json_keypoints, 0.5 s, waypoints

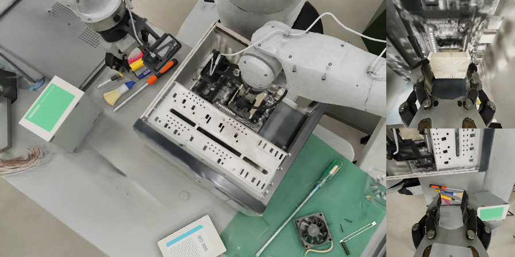R 339 -93 237, 6 34 -94, 99 -17 0, 50. L 223 133 77, 0 0 -100, -100 7 0, 81. Camera 539 153 862, -22 -13 -97, -50 86 0
{"right": {"points": [331.8, -134.1, 349.3, 304.7, -87.4, 236.6, 373.2, -98.9, 236.8]}, "left": {"points": [222.9, 133.0, 196.8, 172.0, 137.1, 76.9, 273.2, 129.5, 76.6]}}

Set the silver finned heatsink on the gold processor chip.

{"right": {"points": [331.7, -134.0, 349.2, 304.5, -87.4, 236.4, 373.2, -98.9, 236.6]}, "left": {"points": [222.8, 132.4, 180.1, 192.0, 134.8, 60.1, 253.2, 130.2, 60.0]}}
